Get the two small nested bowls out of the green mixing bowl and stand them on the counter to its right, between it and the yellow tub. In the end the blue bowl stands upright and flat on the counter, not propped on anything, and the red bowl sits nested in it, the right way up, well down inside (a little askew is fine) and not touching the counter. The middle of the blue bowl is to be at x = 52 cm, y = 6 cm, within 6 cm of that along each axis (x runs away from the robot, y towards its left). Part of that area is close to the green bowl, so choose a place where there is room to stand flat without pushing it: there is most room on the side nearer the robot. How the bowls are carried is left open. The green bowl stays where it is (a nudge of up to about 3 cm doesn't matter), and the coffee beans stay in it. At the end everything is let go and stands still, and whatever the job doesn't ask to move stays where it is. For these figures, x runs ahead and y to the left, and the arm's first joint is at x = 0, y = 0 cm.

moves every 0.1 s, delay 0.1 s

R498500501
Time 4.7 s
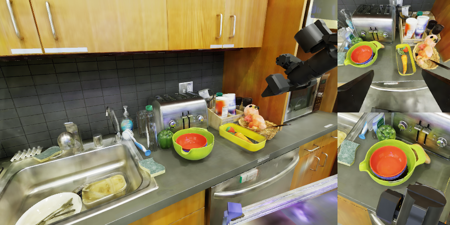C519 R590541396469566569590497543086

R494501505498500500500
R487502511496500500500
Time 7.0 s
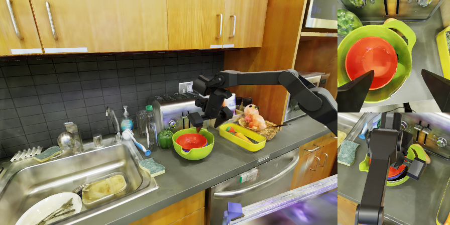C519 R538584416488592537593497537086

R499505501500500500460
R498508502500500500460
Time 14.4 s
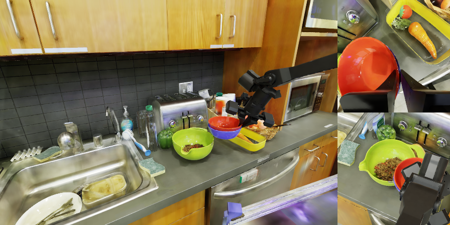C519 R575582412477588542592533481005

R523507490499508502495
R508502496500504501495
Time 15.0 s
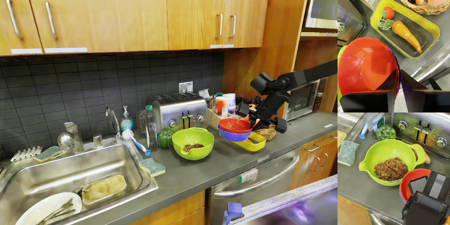C519 R582584408479588543589536471005

hold
R500506501
R500512500
R500514500
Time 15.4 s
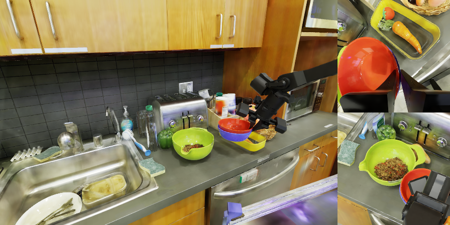C519 R582585408478587544589536472005

R499514499
R498515500
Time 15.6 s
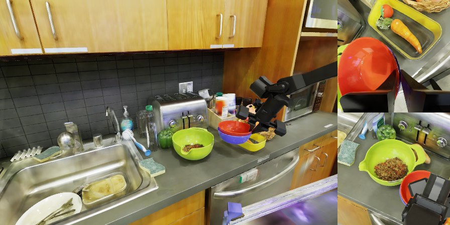C519 R582587408479587544589536471005

R498515500
R499514499
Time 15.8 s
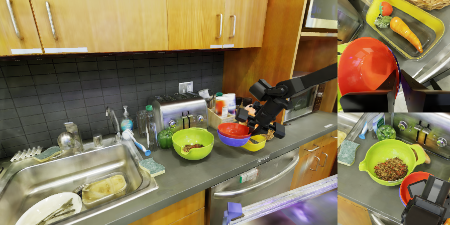C519 R582590408479587544589536471005

R499514499
R498514499
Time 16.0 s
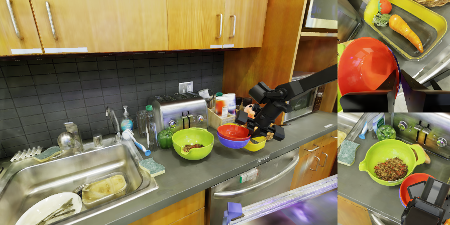C519 R581593408479587544589536471005

R498514500
R498512500
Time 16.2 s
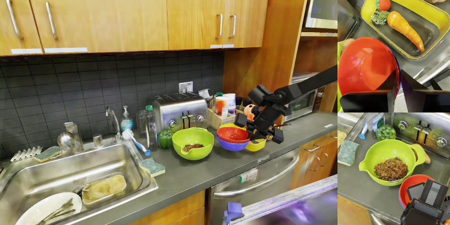C519 R581595408479587544589536471005

R498511500
R499509500
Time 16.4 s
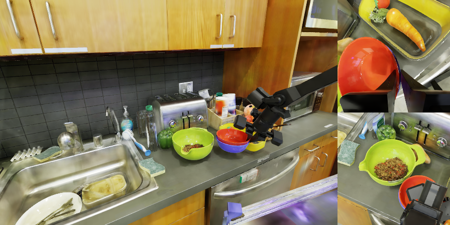C519 R581598408479587544589536471005

R499510500
R499509499
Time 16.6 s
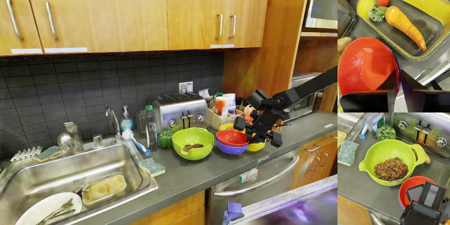C519 R580599408479587544589536471005

R499508499
R499507500
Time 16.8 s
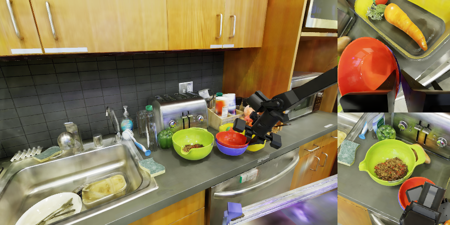C519 R580601408479587544589536471005

R499507500
R500506499
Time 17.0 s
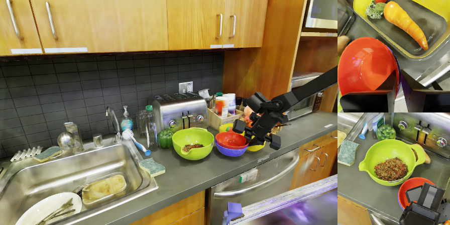C519 R580602408479587544589536471005

R500504499
R500504500
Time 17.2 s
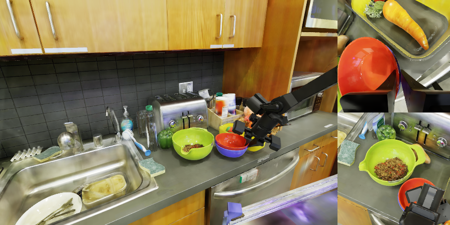C519 R580603408479587544589536471005

R499506500
R499505500
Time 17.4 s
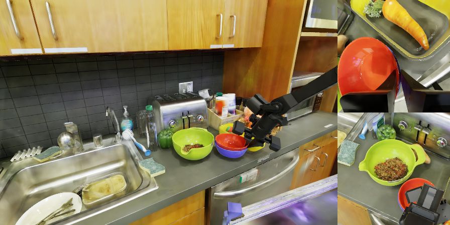C519 R580604408479587544589536471005

R499505499
R500505500
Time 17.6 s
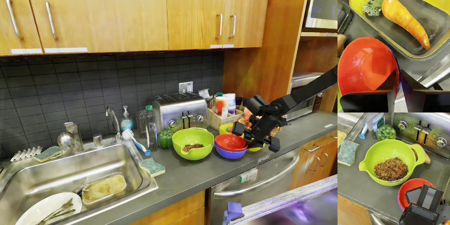C519 R579605408479587544589536471005

R500506499
R499506499
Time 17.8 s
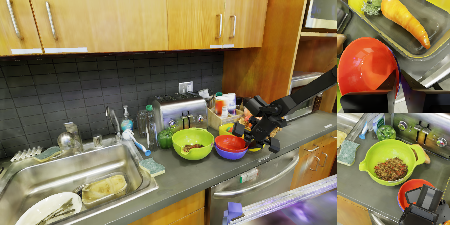C519 R579606408479587544589536471005

R499505500
R499505499
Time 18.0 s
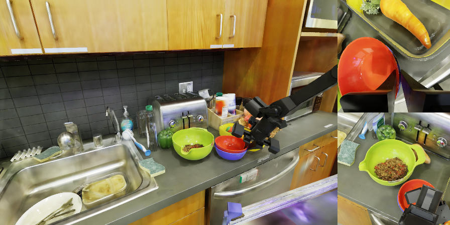C519 R579606408479587544589536472005

R500504499
R500503498
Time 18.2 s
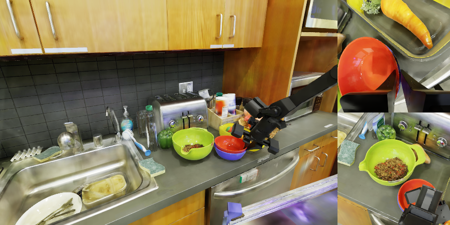C519 R579607409478587544589536472005

R501503499
R501503499
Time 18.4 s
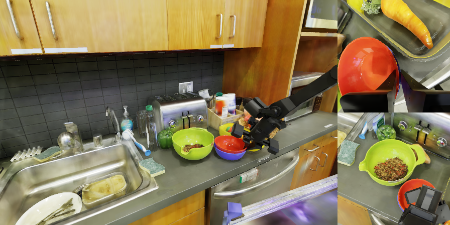C519 R579607409478587544589537472005

R501502498
R500502498
R501503498
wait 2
R500500500500500500517
R500501499500500500517
R501499499500500500515
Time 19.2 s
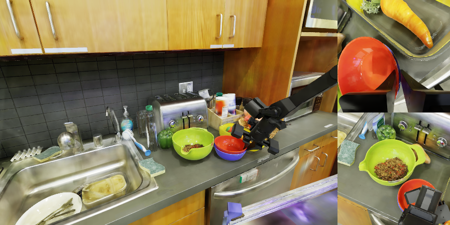C519 R579607408479587544589536472015

R500496499
R501490498
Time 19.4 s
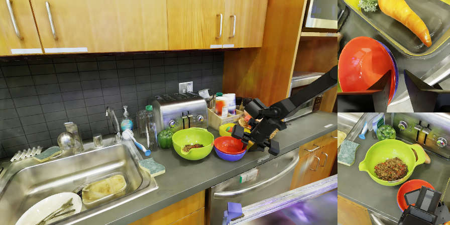C519 R579608408479588543589536471022

R502487496
R503485495
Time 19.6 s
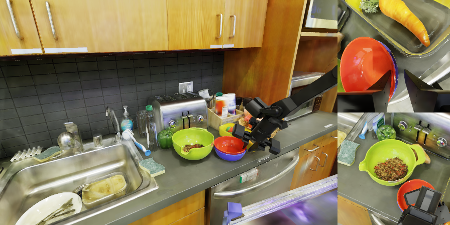C519 R580606407479588543589536471022

R502485495
R502485496
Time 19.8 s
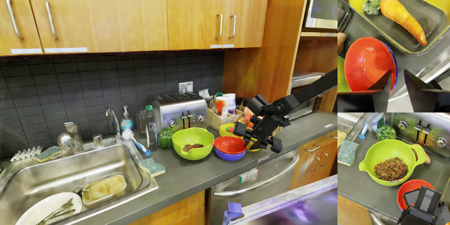C519 R580603406479588543589536471022

R502485497
R502484497501500500528
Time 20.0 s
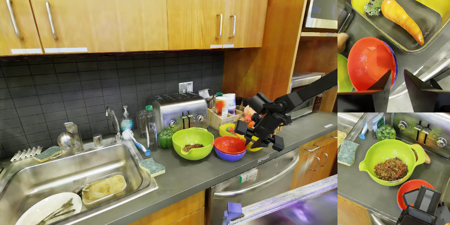C519 R581601405479588543589536471022

R502483497501500500528
R501483498501500500515
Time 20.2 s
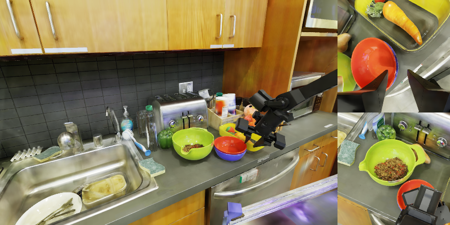C519 R581598404479588543589536471044

R501483499
R501483499
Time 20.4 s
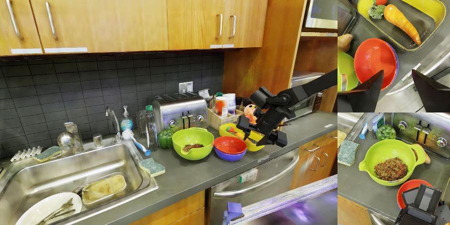C519 R582595403479588543589535471050

R500484499
R500490500
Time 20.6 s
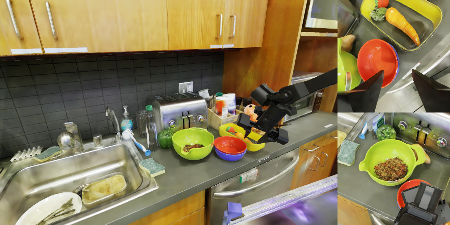C519 R582592403479588543589535471050

R500495501
R500497502
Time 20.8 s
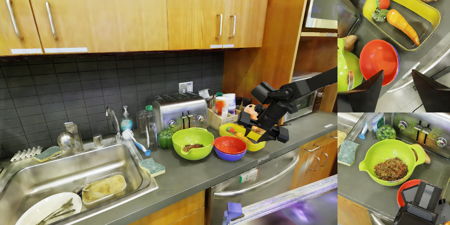C519 R582591403479588543589535471050

R500497502
R499497502
R499497501
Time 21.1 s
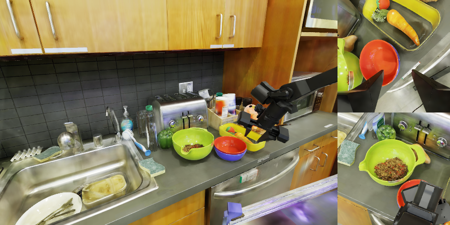C519 R582591403479588543589535471050

R500498501
hold
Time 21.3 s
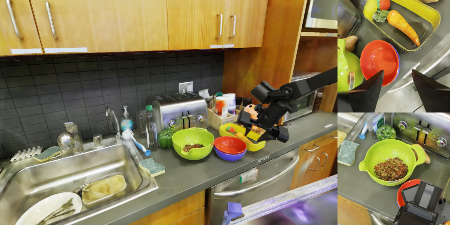C519 R582590403479587544589536471050

hold
hold
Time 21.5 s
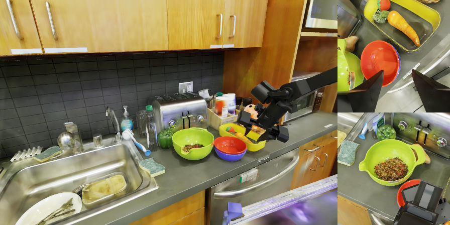C519 R582590403479587544589536471050

hold
hold
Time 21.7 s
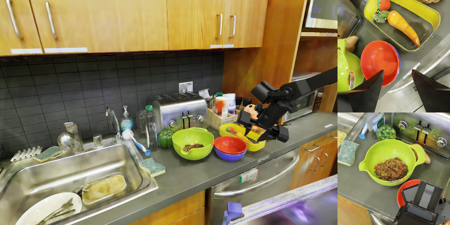C519 R582590403479587544589536471050

hold
hold
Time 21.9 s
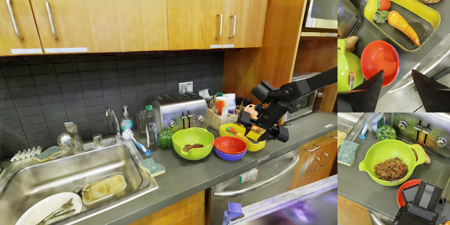C519 R582590403479587544589536471050

hold
hold
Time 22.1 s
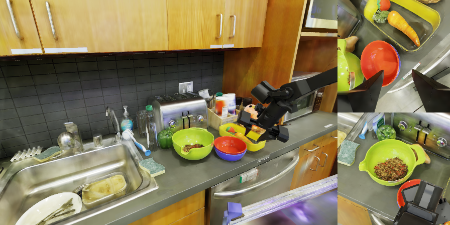C519 R582590403479587544589536471050

hold
hold
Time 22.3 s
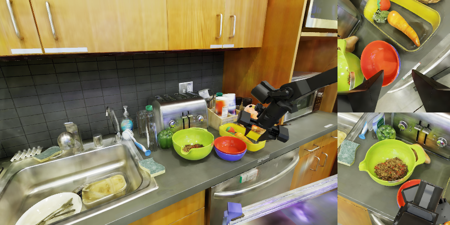C519 R582590403479587544589536471050

hold
hold
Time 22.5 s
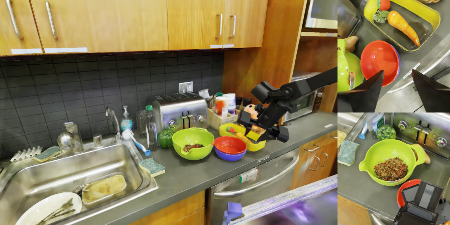C519 R582590403479587544589536471050

done
